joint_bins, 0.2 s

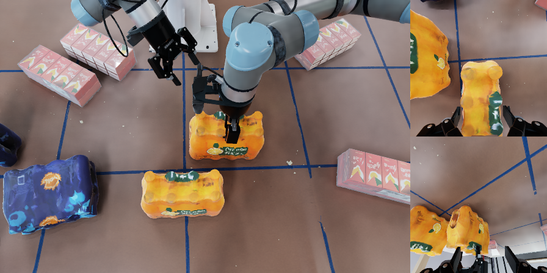R joints 19 -61 109 -57 84 -154, 385 7 198, 41 53 -75, -79 61 0, 87. L joints -41 -137 -88 -83 -118 34, 524 111 149, 0 0 -100, -100 7 0, 88. Camera 852 -4 791, -42 7 -90, 6 100 5

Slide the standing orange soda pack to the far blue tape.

128 128 128 128 128 128 254 123 126 118 142 126 128 255
